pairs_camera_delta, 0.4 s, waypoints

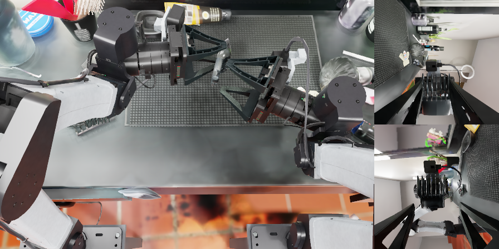R 79 -83 581, -90 -41 13, -5 40 91, 87. L 54 -130 592, 99 -9 10, 6 -40 -92, 50. Camera 701, 1 -34 -94

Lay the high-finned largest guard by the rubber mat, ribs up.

R: position x=-9 y=-15 z=+0 rotation rx=+1.3 ry=+0.9 rz=+1.9 grip=-1 | L: position x=-1 y=+1 z=+5 rotation rx=-0.5 ry=-0.7 rz=-0.4 grip=-11
